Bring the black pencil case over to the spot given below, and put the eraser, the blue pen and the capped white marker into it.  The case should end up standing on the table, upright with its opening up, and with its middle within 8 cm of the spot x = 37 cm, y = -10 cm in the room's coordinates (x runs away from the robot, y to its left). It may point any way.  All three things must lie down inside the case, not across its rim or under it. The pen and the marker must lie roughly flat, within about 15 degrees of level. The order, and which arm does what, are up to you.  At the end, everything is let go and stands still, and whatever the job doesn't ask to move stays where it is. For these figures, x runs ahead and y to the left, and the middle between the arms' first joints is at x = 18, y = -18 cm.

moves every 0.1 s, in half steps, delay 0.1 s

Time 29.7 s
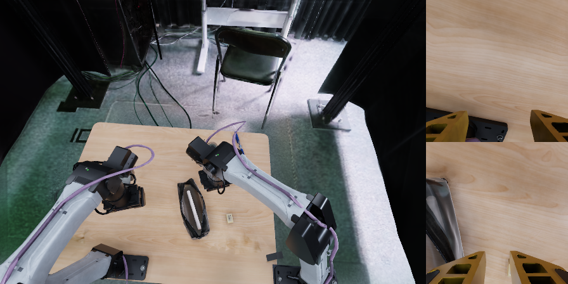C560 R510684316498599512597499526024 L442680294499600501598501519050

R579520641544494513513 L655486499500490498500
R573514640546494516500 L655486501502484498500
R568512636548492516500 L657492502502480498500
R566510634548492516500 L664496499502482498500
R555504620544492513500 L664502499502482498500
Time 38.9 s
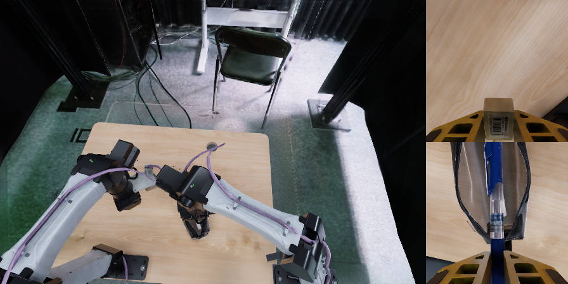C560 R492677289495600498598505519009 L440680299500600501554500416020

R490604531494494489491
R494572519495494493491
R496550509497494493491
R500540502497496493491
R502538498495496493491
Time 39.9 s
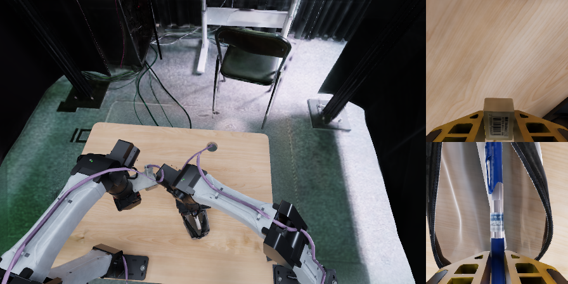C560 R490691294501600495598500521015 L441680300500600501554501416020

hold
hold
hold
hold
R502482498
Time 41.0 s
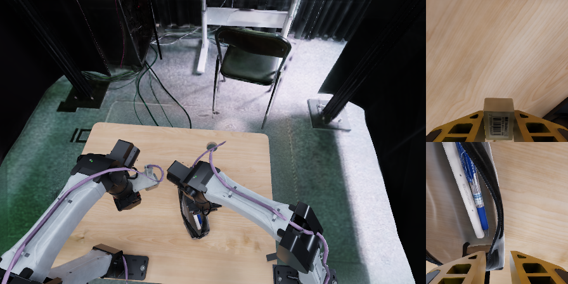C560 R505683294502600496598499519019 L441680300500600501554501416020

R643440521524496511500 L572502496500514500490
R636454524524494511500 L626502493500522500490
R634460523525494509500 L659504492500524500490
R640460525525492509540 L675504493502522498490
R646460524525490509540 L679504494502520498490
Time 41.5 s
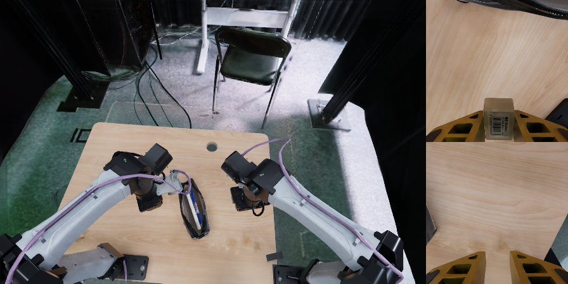C560 R533676296497600505599502517028 L461680298499600500538500408020

R622464521523490507540 L652504495502514498490
R593472515520486504536 L628504494502512498490
R545482509514484503527 L571504494
R516490503508486502509 L532502494
R499490504507490504500 L506500493
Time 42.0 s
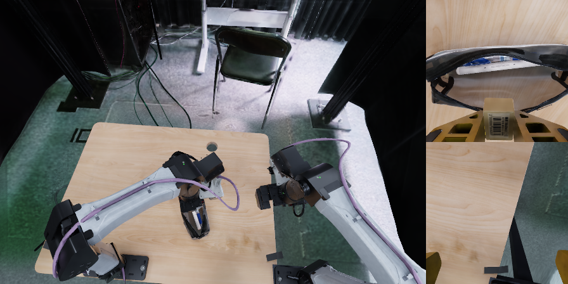C560 R555671298495599514598503518093 L489681298501600501526501404020

R495488503507494504500 L499500494
R495488503507496504500 L499500494
R495488503505498505500 L499500494
R497490504505500505500 L499500494
R498492502 L499500494
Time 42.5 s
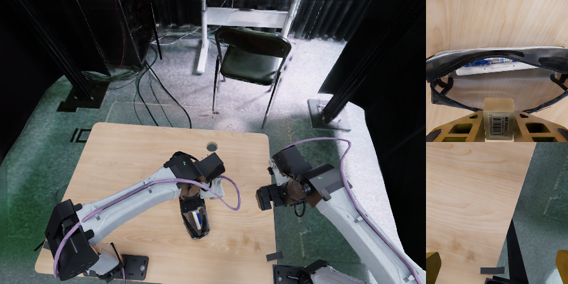C560 R556671299494599515598502521093 L489681298501600501528501404020

R498494502 L499500496
hold
hold
hold
hold
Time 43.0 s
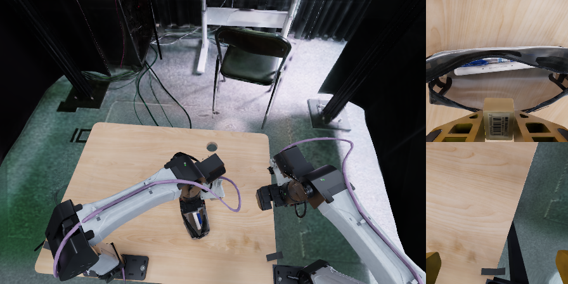C560 R555670299493598517598503522093 L489681297500600501527501404020

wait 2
L500514500
L500526500
L498552500
L498576500
L500590502
L505594507
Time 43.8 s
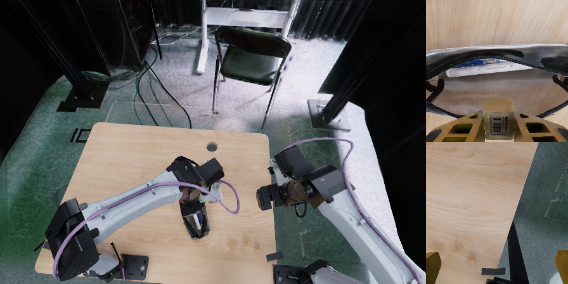C560 R555670299493598517598504521093 L487688296498600499527500404020

L510582510
L510566510503500495490
L512540513504500493490
L508524510503500495490
L505516507
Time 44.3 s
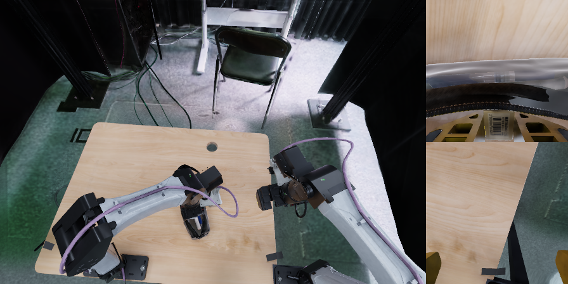C560 R555670299493598517598504521093 L488699296499600500527500404020

L499514504
L496514501
L496514501
L494514501500500500514
L496510501500500500507
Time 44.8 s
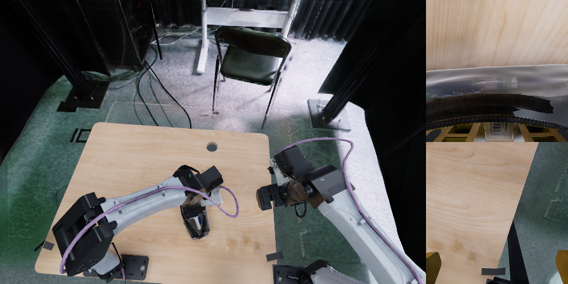C560 R555670299493598517598504521093 L489700297500600501527501404021

L498506500500500500505
hold
L500478500
L500458500
L491416502
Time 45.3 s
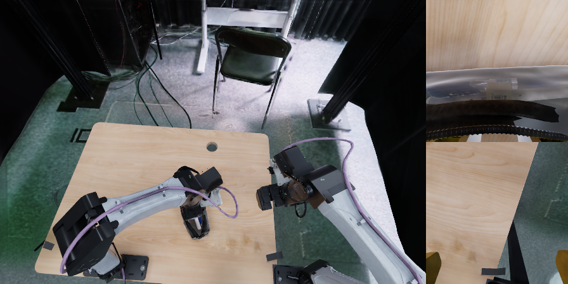C560 R555670299493598517598504521093 L488701297500600501527501404027

L487378505
L439372510507500497500
L391380514511500496500
L346408515512502500500
L330432514512504502500
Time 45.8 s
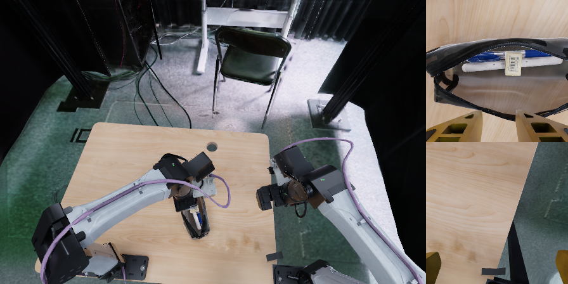C560 R555670299493598517598504521093 L481683301505600505530504405027

L321452514513508505500
L321458518514512503500
L352464515514516503540
L386470509512518502540
L441484498506522501540
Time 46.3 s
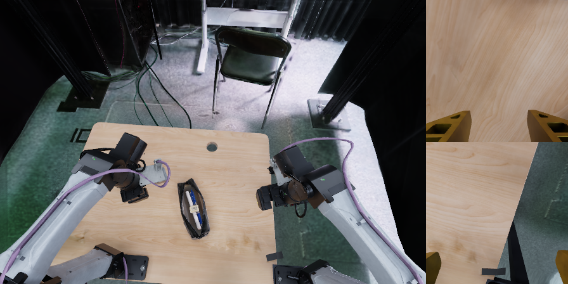C560 R555670299493598517598504521093 L445673308503599516536514408056

L477492491500520500529
L498494487500514498519
L504494489499510496505
L504494489499506496500
L504494489
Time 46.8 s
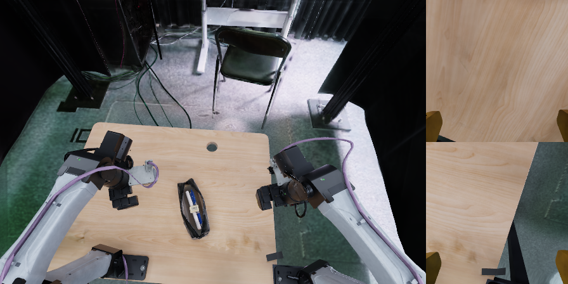C560 R555670299493598517598504521093 L440672309503598517528516405094

L504494491
L504494493
L501496496
hold
hold
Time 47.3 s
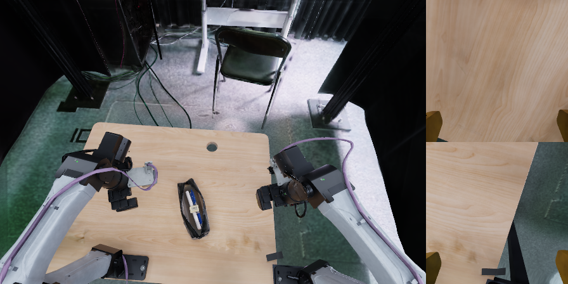C560 R555670299493598517598504521093 L441672307505598517527515405094

hold
hold
hold
hold
hold
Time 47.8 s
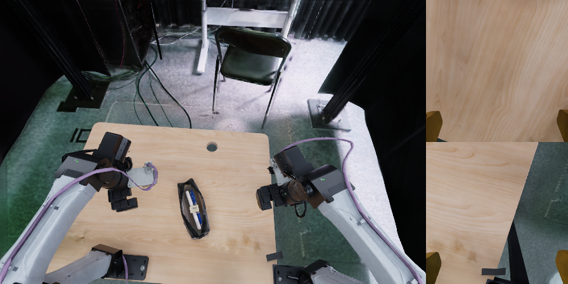C560 R555670299493598517598504521093 L441672307505599516527515405094

hold
hold
hold
hold
hold
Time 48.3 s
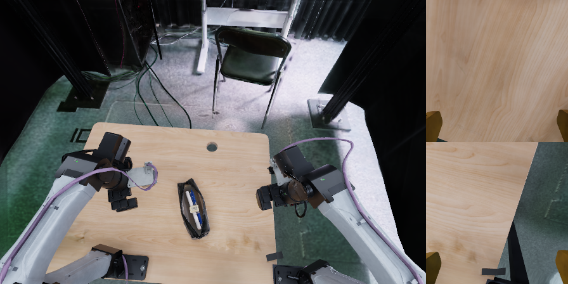C560 R555670299493598517598504521093 L441672307505599516527515405094

hold
hold
hold
hold
hold
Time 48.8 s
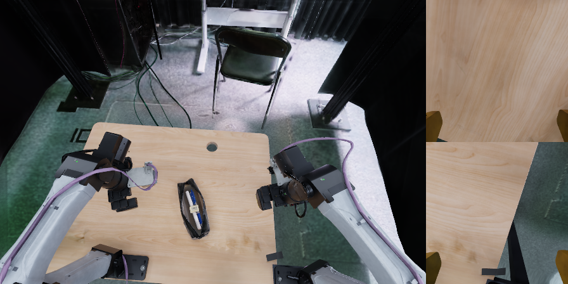C560 R555670299493598517598504521093 L441672307505599516527515405094

done
